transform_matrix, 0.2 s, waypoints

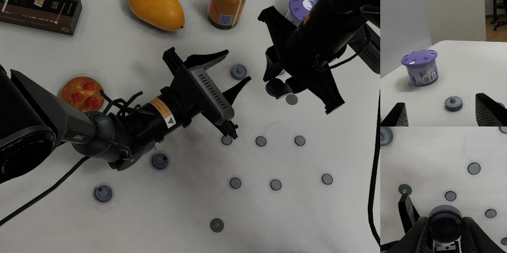R 310 -199 152, 0 13 -99, -85 -52 -7, 24. L 360 -142 101, 62 -78 -6, -78 -62 -10, 50. Camera 3 -6 708, 39 -10 -92, -1 -99 10
right matrix: 0.526 -0.851 -0.001 0.310 -0.844 -0.522 0.126 -0.199 -0.107 -0.066 -0.992 0.152; gripper: 0.024
left matrix: -0.036 -0.782 0.623 0.360 -0.109 -0.616 -0.780 -0.142 0.993 -0.096 -0.063 0.101; gripper: 0.050

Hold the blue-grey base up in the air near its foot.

right matrix: 0.515 -0.857 -0.003 0.309 -0.849 -0.510 0.137 -0.197 -0.119 -0.068 -0.991 0.158; gripper: 0.012
left matrix: -0.051 -0.844 0.535 0.318 -0.105 -0.528 -0.843 -0.194 0.993 -0.100 -0.062 0.097
